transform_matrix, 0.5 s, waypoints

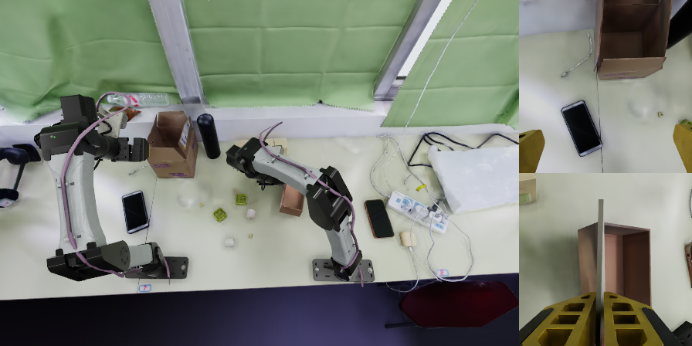R 282 -101 141, 27 -52 -81, -20 -85 48, 4. L 268 355 319, 47 0 -89, 1 -100 1, 94. Camera -139 -20 967, 47 -1 -88, 1 -100 1
right matrix: 0.941 -0.203 0.271 0.282 -0.035 -0.854 -0.520 -0.101 0.337 0.480 -0.810 0.141; gripper: 0.004
left matrix: 0.885 0.014 0.465 0.268 0.017 -1.000 -0.002 0.355 0.465 0.010 -0.885 0.319; gripper: 0.094

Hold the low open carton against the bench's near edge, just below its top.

right matrix: 0.722 0.360 0.591 0.143 0.586 -0.772 -0.246 0.022 0.368 0.524 -0.768 0.159; gripper: 0.000
